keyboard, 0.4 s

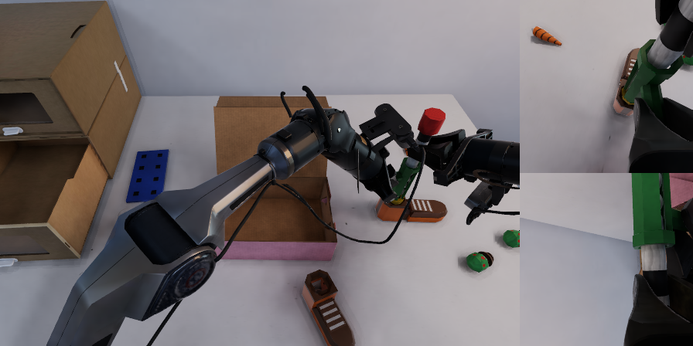R 267 378 377, -58 45 68, -76 0 -65, 19. L 229 444 368, 68 71 17, 25 -1 -97, 17. Camera 575, -1 76 65, 100 1 0

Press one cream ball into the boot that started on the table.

R> d1 f33 s4 k4 l1 x12 L> f1 x15
